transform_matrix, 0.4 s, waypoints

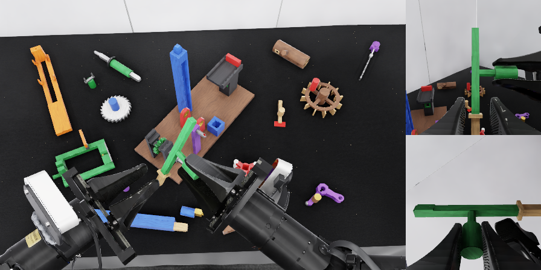R 172 12 287, 63 76 14, -34 44 -83, 16. L 163 81 276, 62 -78 -6, -78 -62 0, 22. Camera 2 -3 704, 47 0 -88, -4 -100 -2
right matrix: 0.696 -0.343 0.630 0.172 -0.476 0.436 0.764 0.012 -0.537 -0.832 0.140 0.287; gripper: 0.016
left matrix: 0.040 -0.784 0.619 0.163 -0.043 -0.620 -0.783 0.081 0.998 0.004 -0.059 0.276; gripper: 0.022

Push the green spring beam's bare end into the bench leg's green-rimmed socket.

right matrix: 0.730 -0.156 0.666 0.204 -0.594 0.336 0.731 0.006 -0.338 -0.929 0.153 0.287; gripper: 0.000
left matrix: 0.043 -0.787 0.615 0.150 -0.047 -0.617 -0.786 0.097 0.998 0.004 -0.064 0.277
